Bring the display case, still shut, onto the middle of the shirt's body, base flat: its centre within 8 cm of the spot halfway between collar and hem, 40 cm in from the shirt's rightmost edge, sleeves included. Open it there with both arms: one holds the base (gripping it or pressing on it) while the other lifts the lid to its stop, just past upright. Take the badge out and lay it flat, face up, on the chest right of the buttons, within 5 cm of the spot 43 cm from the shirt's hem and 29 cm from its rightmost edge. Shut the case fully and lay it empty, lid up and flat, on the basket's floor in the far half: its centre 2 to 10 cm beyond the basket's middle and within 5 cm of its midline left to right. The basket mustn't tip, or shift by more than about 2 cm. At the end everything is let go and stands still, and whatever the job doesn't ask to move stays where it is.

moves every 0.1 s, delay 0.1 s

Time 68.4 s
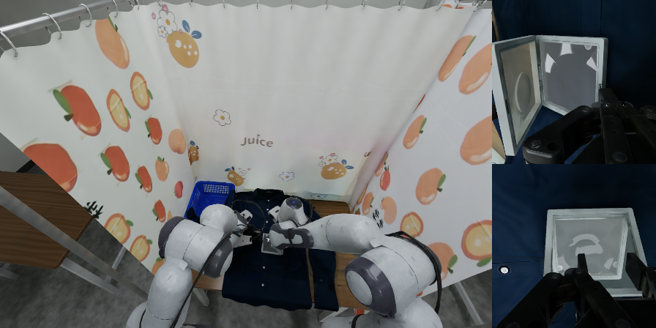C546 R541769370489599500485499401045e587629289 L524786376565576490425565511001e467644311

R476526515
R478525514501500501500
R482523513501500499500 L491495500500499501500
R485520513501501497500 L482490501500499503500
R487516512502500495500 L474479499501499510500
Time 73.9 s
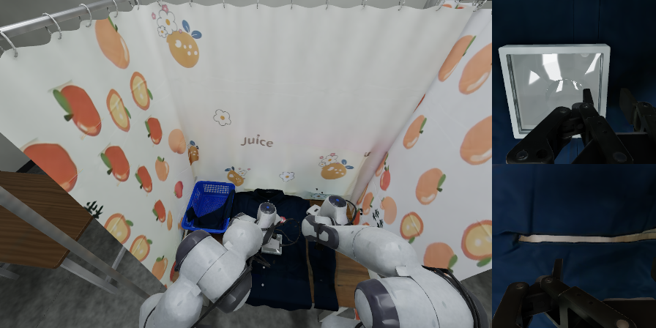C546 R590759365497600500486500401089e586624270 L525784374500600501401500514034e481643295

R499502502
R499502502 L498500497
R499502502 L498500497
R499502502 L498500497
R499502502 L498500497
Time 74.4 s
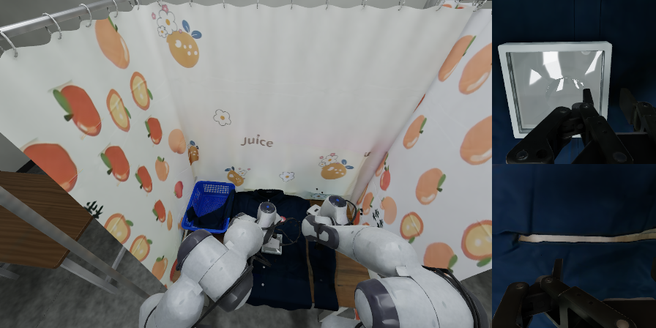C546 R590759365497600501486500401089e586624270 L526784375500600501401500515034e482644296

R499502502 L498500497
R499501502 L498500497
L498500497
L498500497
R500499502 L498500497
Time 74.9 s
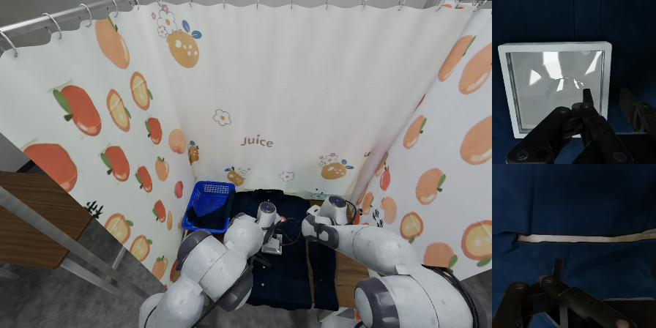C546 R590759365497600501486500401089e587624270 L526784375500600501401500515034e482644296

R500499502 L498500497
L498500497499500500486
L498500497499500500486
L498500497499500500466
L496501498499500501479
L497501499500500501481
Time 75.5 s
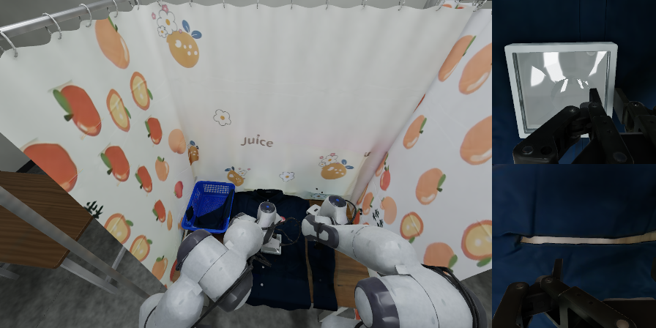C546 R590759366497600501486500401089e587624270 L525784374500600500401500515007e482643296

L498501499500500501493
L499501499500500501493
L499501499500500501493
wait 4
L499490499
L499480499
L499466499
L500451501
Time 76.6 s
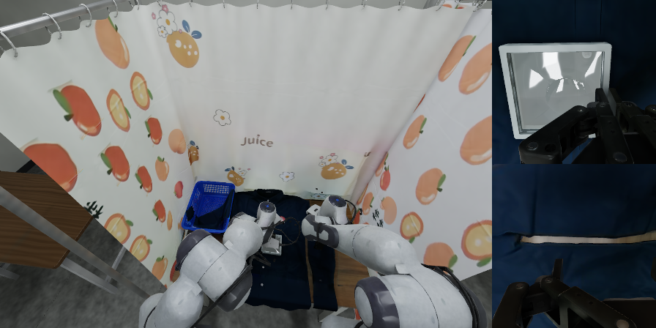C546 R590759366497600501486500401089e587624271 L525783374499600498401499516007e481643295

L503453504502498498493
L505460505503498497493
L504472505503498498493
L502481504503498499493
L503486505503498499493
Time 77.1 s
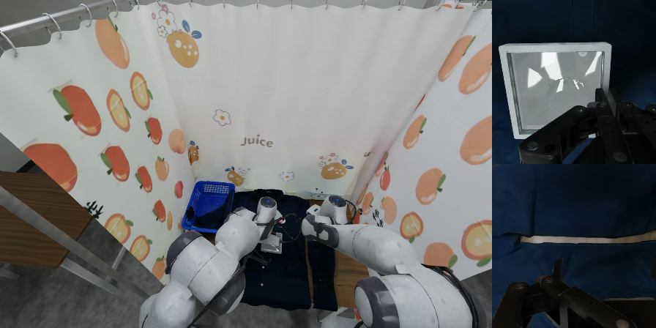C546 R590759366497600501486500401089e587624271 L524775373499600497401499516007e477639293

L504486506503498499493
L504486506503499498493
L503488505
L502492504
L500497502
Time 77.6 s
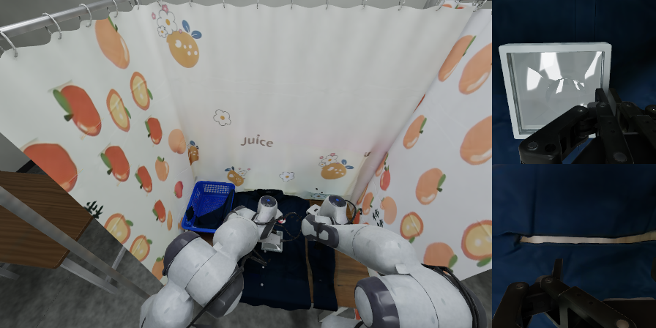C546 R590759366497600500486500401089e587624271 L525772374500600499401500515007e476638292

hold
L499503499
L500503500
L501502501
L502501501
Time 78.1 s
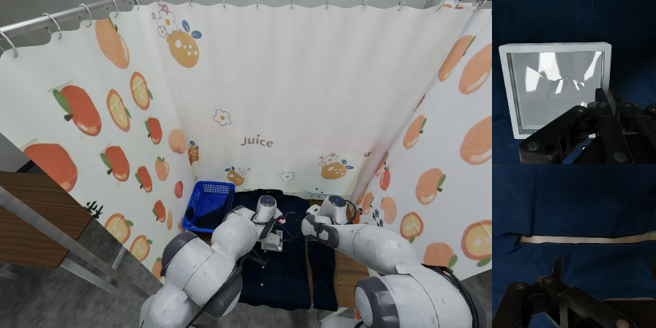C546 R590759366497600500486500401089e587624271 L525771374500600500401500515007e475637292

L502501501
L502501501
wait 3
L488488509500492500493
L475474517500484500493
L463461524500478500493
L455450527499475500493
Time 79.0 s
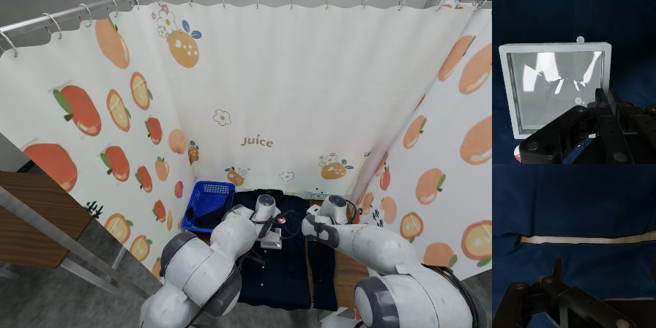C546 R590759366497600500486500401089e587624271 L520768378500600502400500503007e472636291

L453446525497474499493
L454446523497474499493
L457454521497475499493
L460462520498477500493
L469473515498481500493
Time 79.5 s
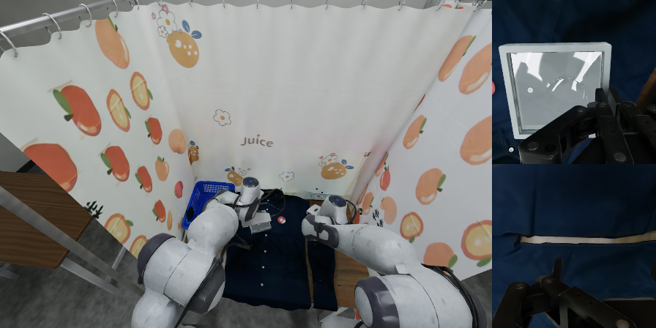C546 R590759366497600500486500401089e587624271 L505752388500600502404501474007e464632290

L469480516498482500493
L467483518498481500493
L470486516498483500493
L467488519498482500493
L465490521497481500493
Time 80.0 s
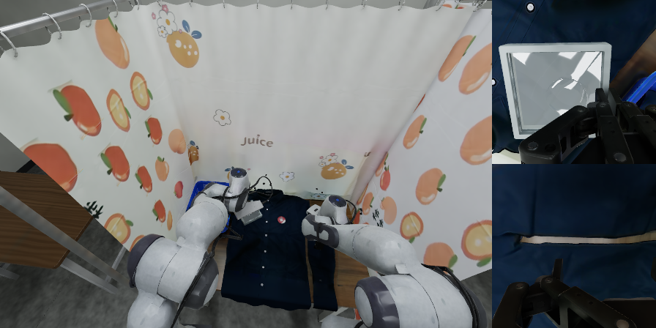C546 R590759366497600500486500401089e587624271 L493747395500600502413501452007e459631291

L470493518497484500493
L468495522498482500493
L467498524498480500493
L473500522498483499493
L471501524497482499493
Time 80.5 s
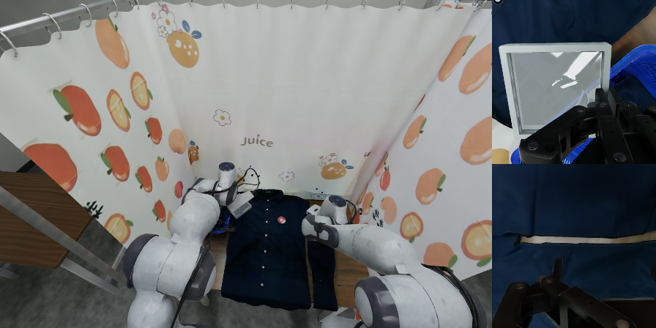C546 R590759366497600500486500401089e587624271 L480744402499600502425501433007e457631293

L470501527497480499493
L474501524497482499493
L472501527498482499493
L470501528498480499493
L475501524498483499493
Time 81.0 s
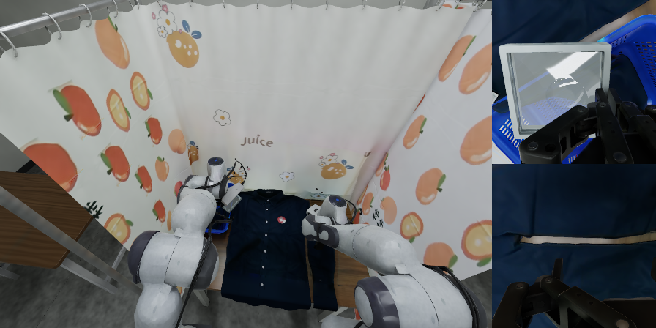C546 R590759366497600500486500401089e587624271 L468744409499600502442501418007e458633298

L471501526498482499493
L469501527498480498493
L474500525498483498493
L471501526498482498493
L470501528498480499493
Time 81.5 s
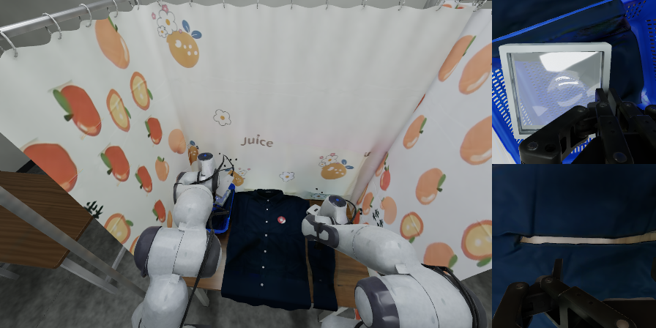C546 R590759366497600500486500401089e587624271 L455744417499600502462501407007e459637304

L475501525498483499493
L475507525498484499493
L475514525498484498493
L481526522498486498493
L486534518498490498493
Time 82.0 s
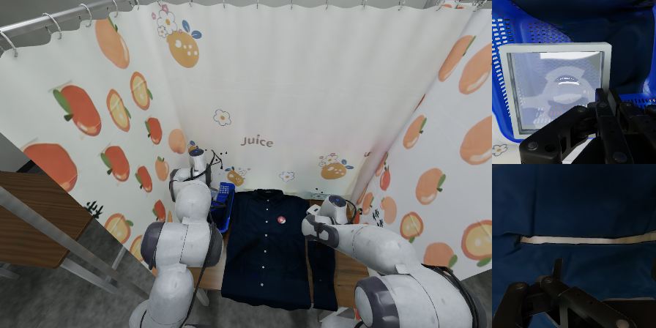C546 R590759366497600500486500401089e587624271 L444746424499600502483501401007e460641311

L494534514498494498493
L501533512499496498493
L505528511
L506523510
L505519509
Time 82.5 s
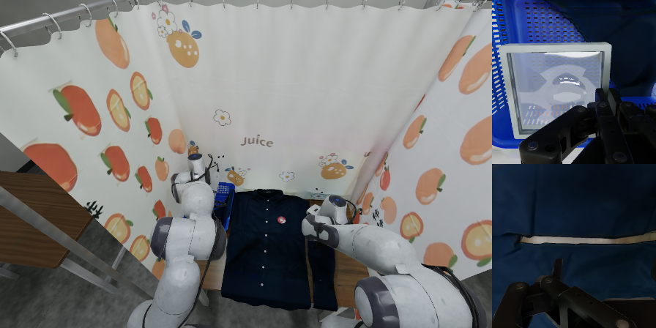C546 R590759366497600500486500401089e587624271 L440757426498600499490499401007e461647317

L504516509
L503514508
L503513508
L504514508
L504514507
